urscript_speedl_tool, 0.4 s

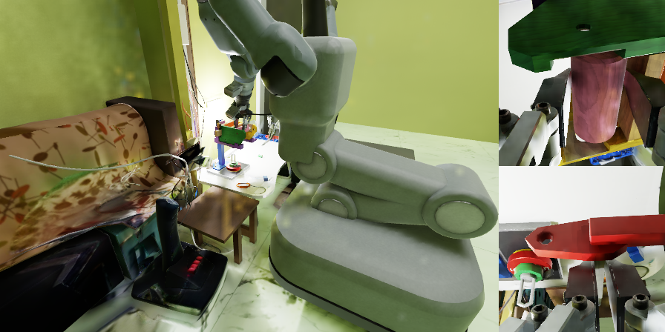R 103 433 1139, -31 81 -49, 86 1 -51, 8. L -44 337 989, -10 93 36, -81 -29 51, 34. Camera 567, 0 46 89, 100 1 0

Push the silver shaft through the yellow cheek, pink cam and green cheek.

speedl(in_tool([-0.149, -0.073, -0.094, 0.03, -0.09, 0.05]), a=5) # right
rq_move(255) # right
speedl(in_tool([0.000, 0.000, 0.000, 0.00, 0.00, 0.00]), a=5) # left
rq_move(255) # left
